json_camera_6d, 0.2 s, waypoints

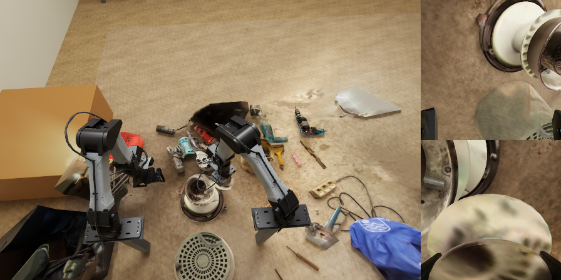R 66 198 1210, 2 53 85, 70 -61 37, 74. L -273 204 1149, 38 47 80, 92 -26 -28, 98. Camera 1412, -1 -52 -85
{"right": {"position": [0.066, 0.198, 1.210], "rotation": [-0.714, -0.584, 0.386, 0.700, -0.612, 0.368], "gripper": 0.074}, "left": {"position": [-0.273, 0.204, 1.149], "rotation": [-0.077, -0.845, 0.529, 0.922, -0.262, -0.284], "gripper": 0.098}}

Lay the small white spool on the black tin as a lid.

{"right": {"position": [-0.007, 0.196, 1.182], "rotation": [-0.778, -0.525, 0.346, 0.628, -0.664, 0.406], "gripper": 0.033}, "left": {"position": [-0.273, 0.204, 1.149], "rotation": [-0.077, -0.845, 0.529, 0.922, -0.262, -0.284], "gripper": 0.098}}
